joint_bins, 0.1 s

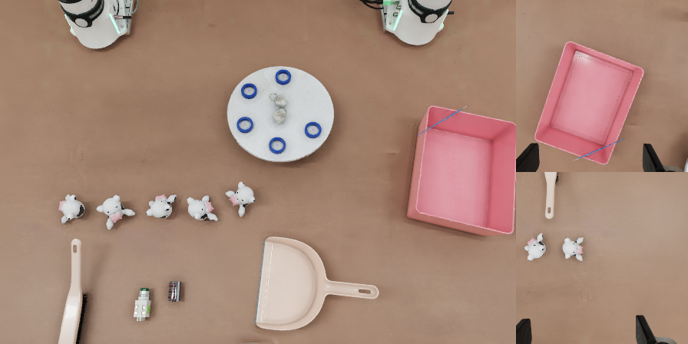R joints 2 2 -6 -86 -2 90 -3, 571 -572 496, 4 -5 -100, -2 -100 4, 88. L joints 9 2 -10 -88 2 92 -7, 572 530 474, 2 0 -100, 10 -100 0, 89. Camera 871 32 1047, -34 -2 -94, 0 100 -2

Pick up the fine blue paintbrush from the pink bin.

128 128 128 127 129 128 126 255 128 127 128 125 129 129 123 139
